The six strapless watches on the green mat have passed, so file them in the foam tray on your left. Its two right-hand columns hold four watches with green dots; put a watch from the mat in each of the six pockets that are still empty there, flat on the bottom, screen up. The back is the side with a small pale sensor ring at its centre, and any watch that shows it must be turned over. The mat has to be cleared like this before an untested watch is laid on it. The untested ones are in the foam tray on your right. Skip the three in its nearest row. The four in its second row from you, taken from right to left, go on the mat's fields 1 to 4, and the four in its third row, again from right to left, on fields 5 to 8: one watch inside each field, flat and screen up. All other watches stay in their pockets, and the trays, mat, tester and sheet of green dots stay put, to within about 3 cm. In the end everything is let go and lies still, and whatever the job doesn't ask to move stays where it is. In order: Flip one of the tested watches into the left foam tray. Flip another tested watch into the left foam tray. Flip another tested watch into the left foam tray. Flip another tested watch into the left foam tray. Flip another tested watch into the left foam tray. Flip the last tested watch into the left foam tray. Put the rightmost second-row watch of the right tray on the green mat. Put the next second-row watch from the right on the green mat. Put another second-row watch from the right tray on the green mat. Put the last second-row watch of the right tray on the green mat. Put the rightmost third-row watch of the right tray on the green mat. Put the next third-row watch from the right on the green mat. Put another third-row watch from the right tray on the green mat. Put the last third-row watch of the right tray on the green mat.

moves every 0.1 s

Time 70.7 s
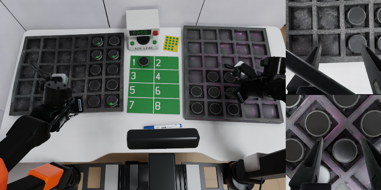C568 R579685333463584540574501568056 L434669320499576565600499502059

R519502491
R509501495
R502500498
hold
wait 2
R501504497
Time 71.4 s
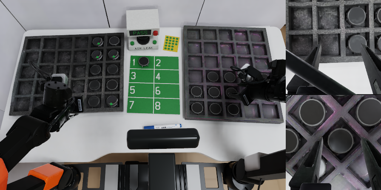C568 R582685331463584540574501567056 L434669320499576565600499502059

R501507497
R501513498
R501517499
R500517499
R500516499
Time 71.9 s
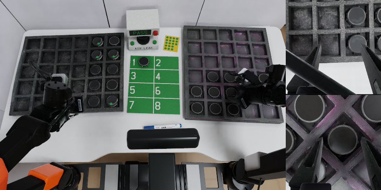C568 R583691330463584540574501567056 L434669320499576565600499502059

R500510500499500500491
R500506499499500500491
R500504499499500500494
R500503500
R500503500499500500487
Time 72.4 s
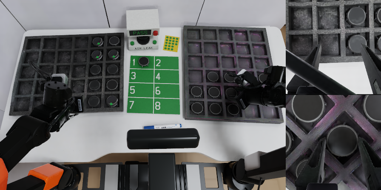C568 R582692330462583540574501567047 L434669320499576565600499502059

R500503500499500500487
R500502500499500500489
R500502500499500500489
R500502500499500500489
R501502500
R501502500
R500502500
R500502500
R500502500
R500495501
R500489502
R498479503
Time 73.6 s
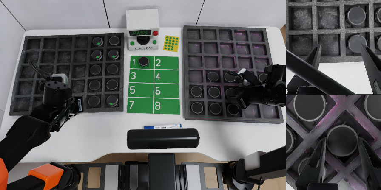C568 R582691329462585537574504567046 L434669320499576565600499502059

R495471506
R482474515503500499490
R470480522503499499490
R454486530503498500490
R446489536502498500490
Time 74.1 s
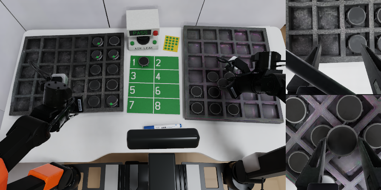C568 R570683338464585538576503565046 L434669320499576565600499502059

R437491540502497500490
R433492543503497500490
R431495544503497501490
R431498543502497501490
R436502539
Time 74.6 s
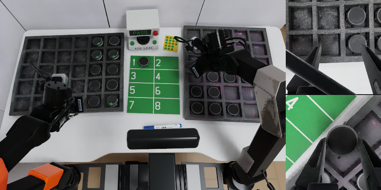C568 R538683357463585538574502567046 L434669320499576565600499502059

R441503536
R454506529
R463509523
R479513513
R490514506
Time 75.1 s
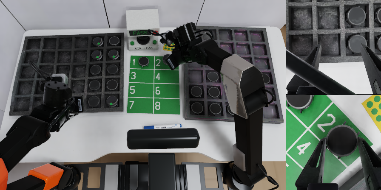C568 R521689367462585538573502568046 L434669320499576565600499502059

R497515502
R499514501
R500508501
R500506500
hold
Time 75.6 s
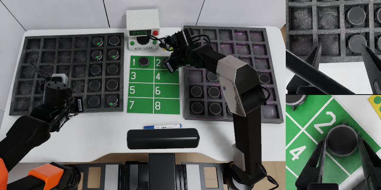C568 R520695368462585538573502568046 L434669320499576565600499502059

R499497501
R499497501
R499497501
R500497501
R500497501
R499497501
R499497501
R500498501
hold
R500499500500500500514
R500499500500500500511
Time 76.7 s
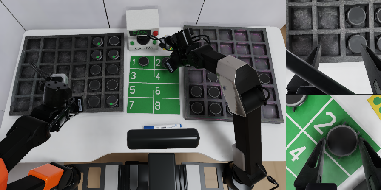C568 R520695368462584538573502568052 L434669320499576565600499502059

R500493500500500500507
R500487500
R503479497
R506474494
R518477485
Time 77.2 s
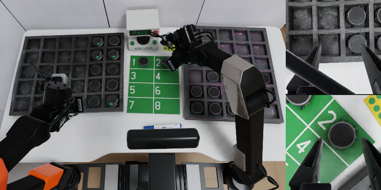C568 R521690366463585538573502568056 L434669320499576565600499502059

R528483476
R542489464
R548492458
R552494454
R554497452
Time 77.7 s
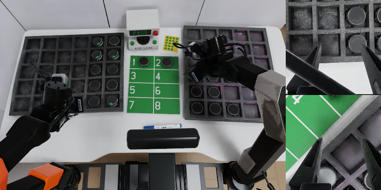C568 R540683351462584539573501568056 L434669320499576565600499502059

R552501453
R550503455500502500500
R541504463
R534504469
R520503482
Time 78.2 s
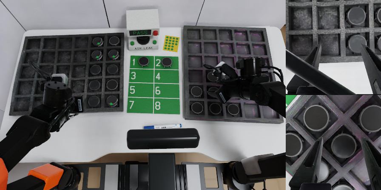C568 R563684332463584540574501567056 L434669320499576565600499502059

R511502490
R504501496
R502500498
hold
hold
R500503500
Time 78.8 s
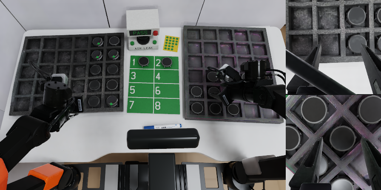C568 R565685331463584540574501567056 L434669320499576565600499502059

R501508501
R501514501
R501519500
R500519499
R500517499
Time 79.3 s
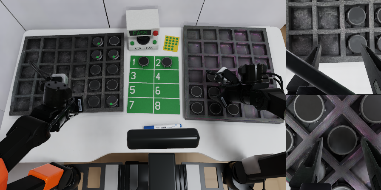C568 R565690331463584540574501567056 L434669320499576565600499502059

R500511499499500500491
R500506499498500500491
R500504499498500500495
R500503499
R500503499499500500486
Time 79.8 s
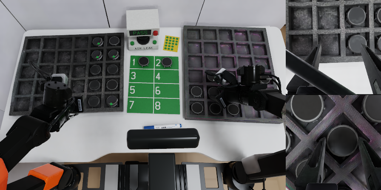C568 R565692331463584540574501567047 L434669320499576565600499502059

R500502500499500500486
R500502500499500500489
R500502500500500500489
R500502499500500500489
hold
hold
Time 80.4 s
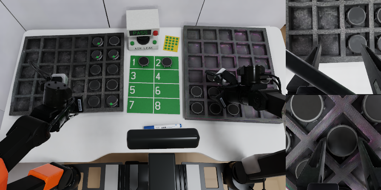C568 R565693331462584540574501567046 L434669320499576565600499502059

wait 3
R500495501
R500488501
R497479502
R494472505
R478473510
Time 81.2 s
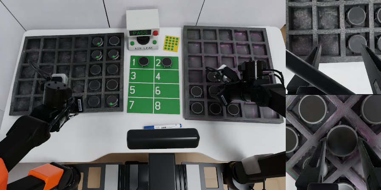C568 R564687331463585538575503566046 L434669320499576565600499502059

R465480513
R448487517
R439491520
R428493523501497500490
R423493524501497500490
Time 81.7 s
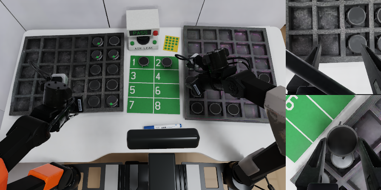C568 R541682339464585539575502566046 L434669320499576565600499502059

R421496525501497500490
R422499525502497501490
R428502523
R433503520
R446506517
